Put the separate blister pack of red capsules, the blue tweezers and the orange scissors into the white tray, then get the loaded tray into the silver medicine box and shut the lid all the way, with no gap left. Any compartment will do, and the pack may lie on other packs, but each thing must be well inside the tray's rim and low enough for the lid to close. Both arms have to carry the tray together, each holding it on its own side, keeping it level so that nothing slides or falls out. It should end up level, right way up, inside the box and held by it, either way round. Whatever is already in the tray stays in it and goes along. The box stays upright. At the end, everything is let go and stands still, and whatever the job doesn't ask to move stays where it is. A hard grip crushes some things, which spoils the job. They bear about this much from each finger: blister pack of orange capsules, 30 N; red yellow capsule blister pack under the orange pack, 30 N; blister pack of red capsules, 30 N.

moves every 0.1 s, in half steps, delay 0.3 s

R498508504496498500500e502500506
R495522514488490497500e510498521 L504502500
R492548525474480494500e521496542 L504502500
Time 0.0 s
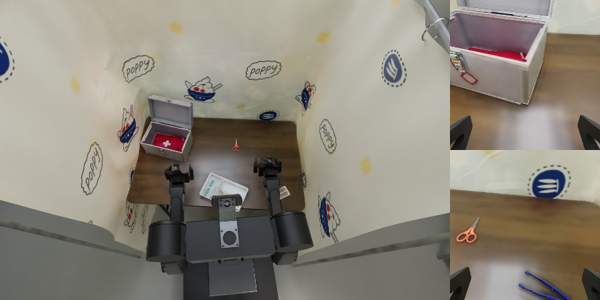C561 R556791397496537593600497506099e575790279 L440793388494537593600501506099e437790268

R501562540465474491500e531494567
R514566545461470487500e540488583
R533568541455470486500e541482588
R550564532451468484500e543476590
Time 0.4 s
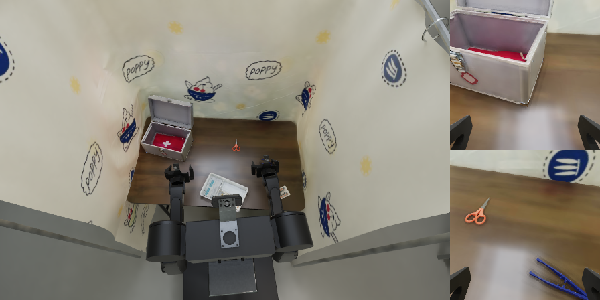C561 R551801399484553583597496522099e577789284 L440793388494537593600501506099e437790268

R566546527455470482500e543472590
R577528522461474483500e542468584
R577514518467478483500e538466573
R571504516473482486500e533468563
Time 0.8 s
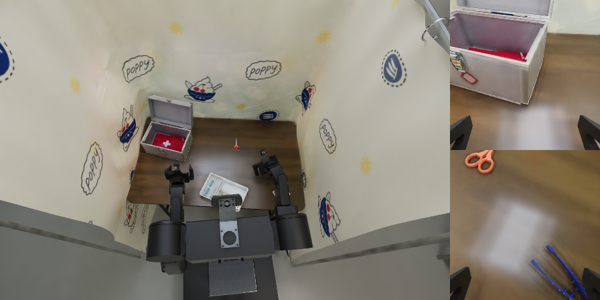C561 R557816402473583549585497552099e585785301 L440793388494537593600501506099e437790268

R559494515481486490500e526472548
R543490513490494497500e518480531
R525490512e511490515
R513490509
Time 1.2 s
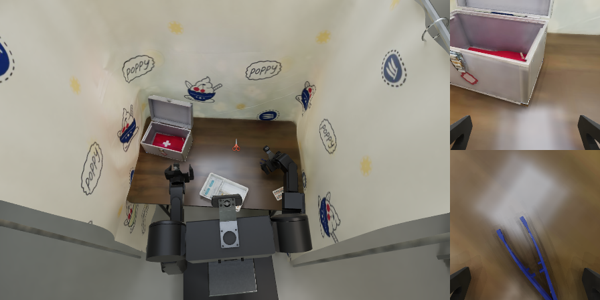C561 R567818402476593529576499564099e590781311 L440793388494537593600501506099e437790268

R509490509
R509488511
R509488511
R509488511
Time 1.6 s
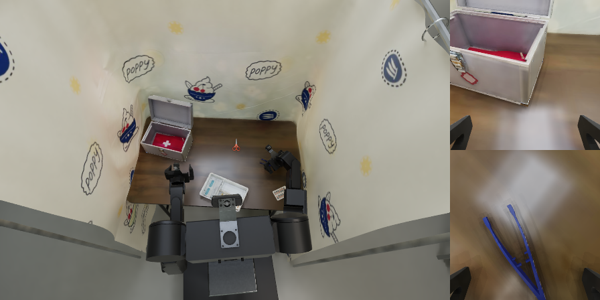C561 R569819402476593527576500565099e591779313 L440793388494537593600501506099e437790268

R509488511
R506492506
R502498502
hold
hold
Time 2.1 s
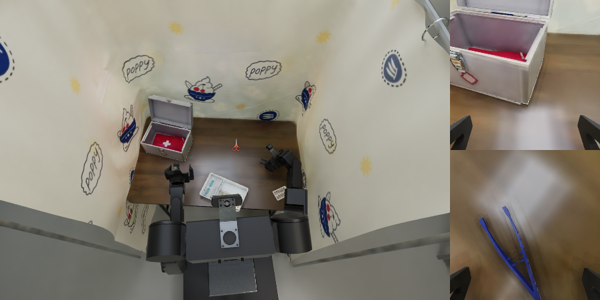C561 R570817403476593528577500564099e591779314 L440793388494537593600501506099e437790268

R500510496500500500495
R500518494500500500495
R503524490498500498493
R505524488496500496493
R503526486496500496493
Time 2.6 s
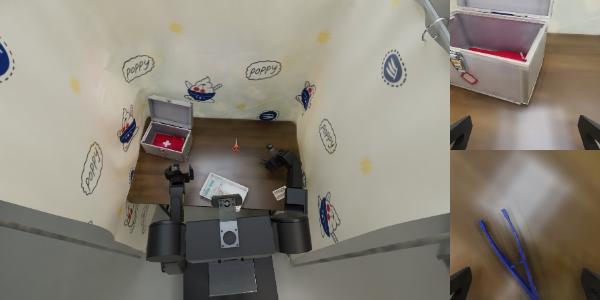C561 R570817404475592530577501564094e591779314 L440793388494537593600501506099e437790268

R501528486496500496493
R501532484496500498493e513498491
R499534484496498498493e513496491
R502530478492496495493
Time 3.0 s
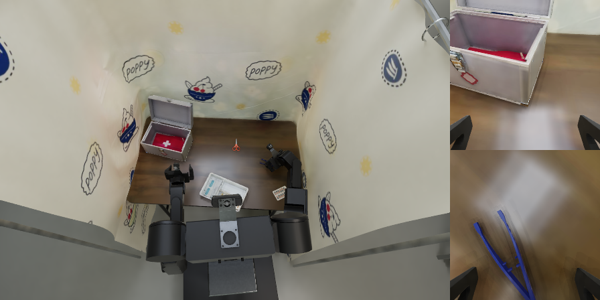C561 R570819405475592531577500564082e592778314 L440793388494537593600501506099e437790268

R498526480494498498493
R495520482496498498493
R495520482494498498493
R495520482494498498493
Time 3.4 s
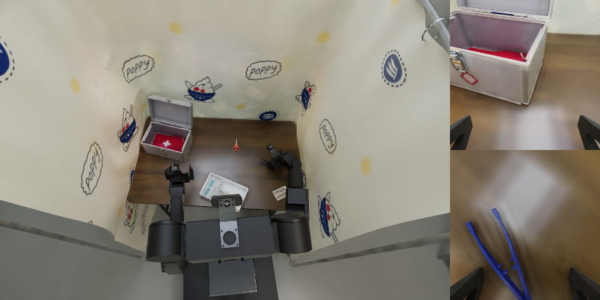C561 R571820405475592531577500564071e593778314 L440793388494537593600501506099e437790268

R495520484496498498493
R497516486496498498493
R499510492498500498493
R498506496498500498493
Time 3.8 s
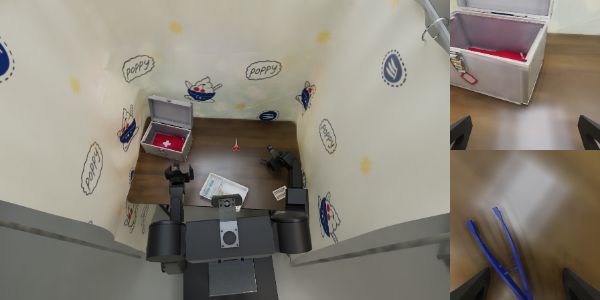C561 R571822403475592529577500564060e593778314 L440793388494537593600501506099e437790268

R498506494498498498493
R500504494498500500493
R500504496498502500493
R500506496500502500493
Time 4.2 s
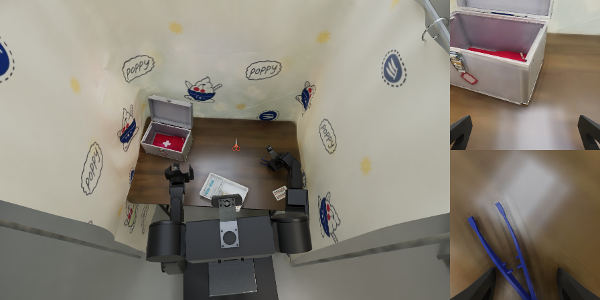C561 R570822403476593529576500565050e593778313 L440793388494537593600501506099e437790268

R502504496500500500493
R504506496498500500493
R502506498498502500493
R504506498498502500493
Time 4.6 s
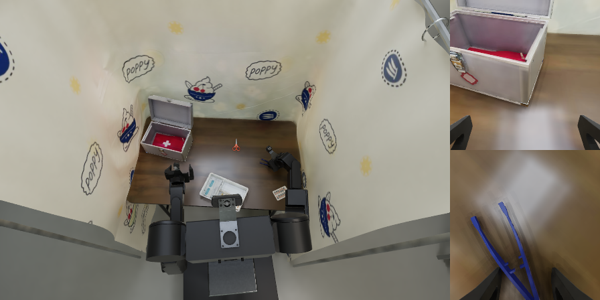C561 R570822403475593529576500565040e593778313 L440793388494537593600501506099e437790268

R504506498498502500493
R504504498498502500493
R504504498498502500493
R504506498498502500493
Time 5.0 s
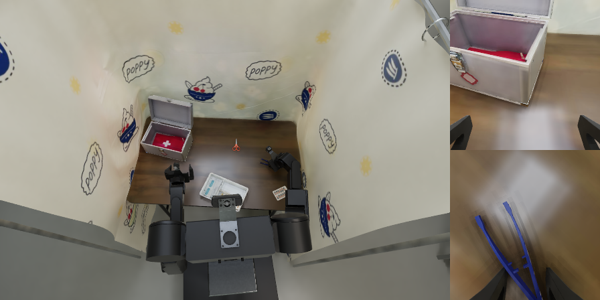C561 R570822403475593529576500565030e593778313 L440793388494537593600501506099e437790268

R502504498498502500493
R502504498498502500493
R504504498500502500493
R504504498500502500493
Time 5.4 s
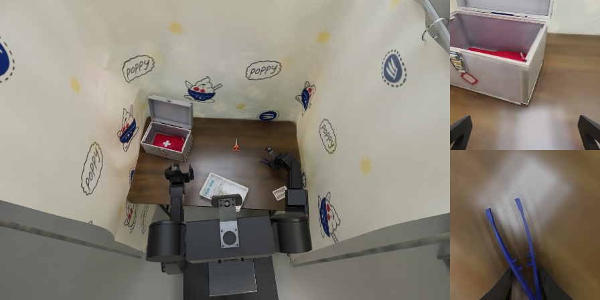C561 R570822402476593529576500565022e593778313 L440793388494537593600501506099e437790268

R504504498498502500493
R504504498498502500495
R504504498500502500495
R504504498500502500507
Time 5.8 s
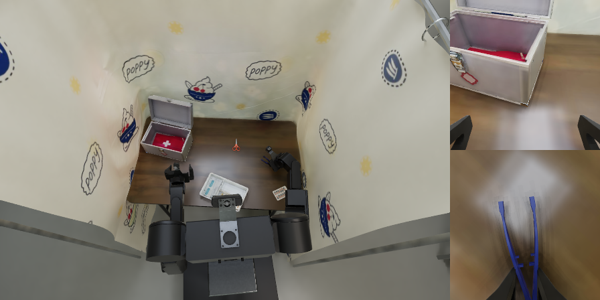C561 R570822402476593529576500565017e593778313 L440793388494537593600501506099e437790268

R504504498
R504504498
R504504498
R504504498
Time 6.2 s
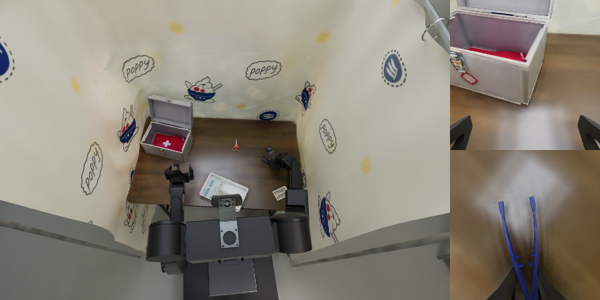C561 R570822402476593529576500565017e593778313 L440793388494537593600501506099e437790268

R504504498
R504504498
R504504498
R502478496 L498506478496504506484
R500452496502500502500 L495514456489506509484
R483430493509498509500 L491520433485508515461
R476414494517498509500 L490526421483510517471
R470414494519498512500e514500477 L494522425487510517484
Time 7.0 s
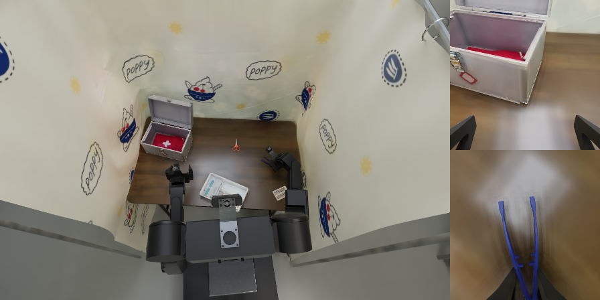C561 R570821400476594525576502565018e593779312 L440794386495540592600503504082e435789265

R453440482517498511500e510504469 L497516436489510515479
R447464466514494503500 L501516442487510511480
R437476457514494505500 L498514446489508511488
R427478458515494509500e489514457 L499508464493506508500
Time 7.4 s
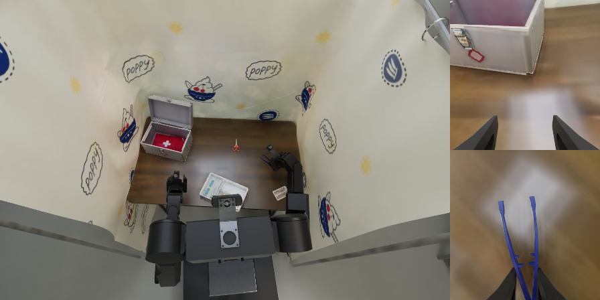C561 R565809398470590533576502564018e593780306 L439798373495548587599514498042e431786255

R427480460515494509500e493512457 L504506480496504504500
R433482457513492507500 L504502494
R437484459510492505500 L504502494
R427484458508490505500 L502502494
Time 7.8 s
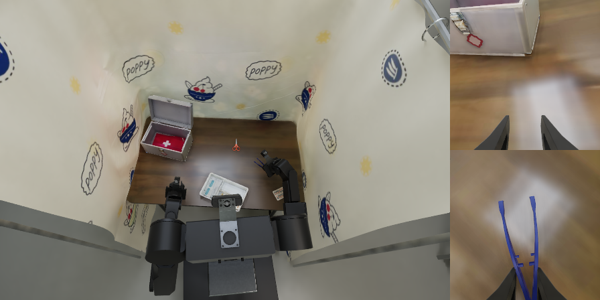C561 R553808387465586538575501566018e591783297 L438800367496552585598518494029e428784250

R429484460508492505500 L502502494
R431484458504490500500e487506483 L502502494
R431486456500486494500e494502496 L500502494
R433484457499482492500 L500504494
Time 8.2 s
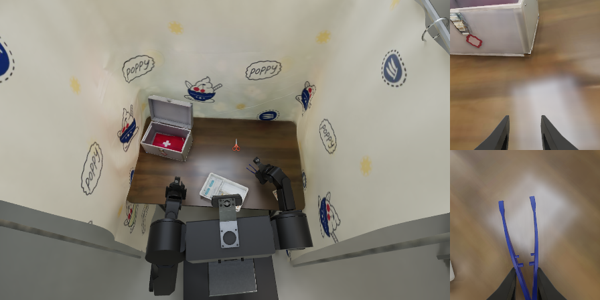C561 R541808378462584538572502569017e588785291 L438799367496552585598518493029e427784249

R435486459498484494500
R433488461498486496500
R437488463498486498500e491502511
R454486476500490498500e507496517
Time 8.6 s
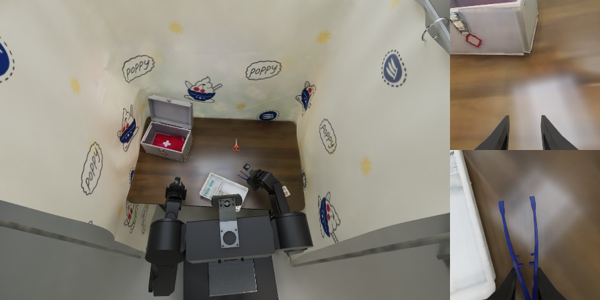C561 R530809369464588530565500576017e586786289 L438800366496552585598519493029e427783249

R469486482500490494500
R477484490502492496500
R472482494504492498500
R474482498504494498500e514492527
